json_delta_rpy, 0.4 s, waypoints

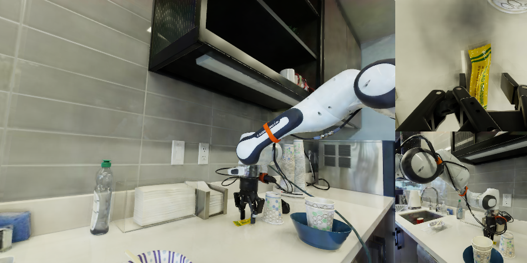R 696 -158 17, -3 2 -100, -100 8 3, 44. Camera 235 532 289, 76 -65 8, -65 -75 7

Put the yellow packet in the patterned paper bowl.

{"arm": {"position": {"x": 4.7, "y": -2.2, "z": -14.2}, "rotation": {"roll": -0.7, "pitch": -1.2, "yaw": 0.1}}}
